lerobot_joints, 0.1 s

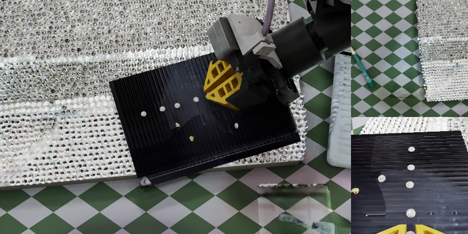R joints 9 128 79 -57 -60 -107, 318 -32 43, -28 84 -47, 95 30 -2, 5. L joints 14 76 97 -84 6 11, 267 279 318, 46 2 -89, 2 -100 -1, 94. Camera 8 5 718, 38 1 -93, 0 -100 -1
{"right_j1.pos": 9.0, "right_j2.pos": 128.4, "right_j3.pos": 79.1, "right_j4.pos": -57.5, "right_j5.pos": -60.0, "right_j6.pos": -107.4, "right_grip.pos": 5, "left_j1.pos": 13.9, "left_j2.pos": 75.9, "left_j3.pos": 96.7, "left_j4.pos": -84.2, "left_j5.pos": 5.8, "left_j6.pos": 11.5, "left_grip.pos": 100}

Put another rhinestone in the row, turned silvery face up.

{"right_j1.pos": 9.0, "right_j2.pos": 128.4, "right_j3.pos": 79.2, "right_j4.pos": -57.5, "right_j5.pos": -60.0, "right_j6.pos": -107.4, "right_grip.pos": 3, "left_j1.pos": 13.9, "left_j2.pos": 75.9, "left_j3.pos": 96.7, "left_j4.pos": -84.2, "left_j5.pos": 5.8, "left_j6.pos": 11.5, "left_grip.pos": 100}
